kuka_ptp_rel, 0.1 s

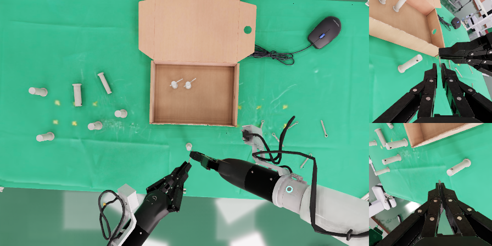R joints 58 -54 -49 78 -92 -49 116, 342 -16 108, 16 68 -72, -26 -67 -69, 2. L joints -10 71 26 -65 17 34 23, 310 5 103, 73 -58 -36, -18 -67 72, 8. Camera 455 -1 871, -4 1 -100, 1 -100 -1

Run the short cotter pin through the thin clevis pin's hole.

R: GRIP(0.0)
L: PTP_REL {A1 0.07, A2 -0.18, A3 0.04, A4 -0.22, A5 -0.03, A6 -0.13, A7 -0.14}
L: GRIP(0.0)
